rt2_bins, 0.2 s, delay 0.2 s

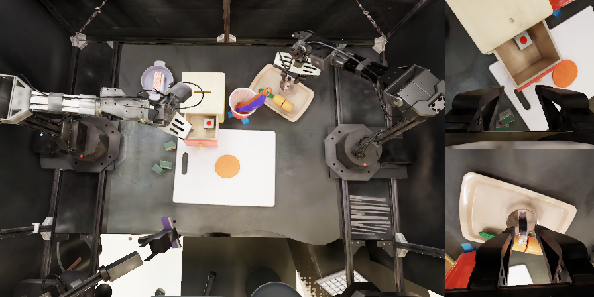R 247 -239 74, -1 0 -100, -25 -97 0, 29. L 30 125 159, 9 -29 -95, -51 -84 20, 44. Camera -201 -18 1019, 20 1 -98, 3 -100 -1

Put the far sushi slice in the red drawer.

0 129 128 147 128 129 128 126 125 135 126 132 126 112 65
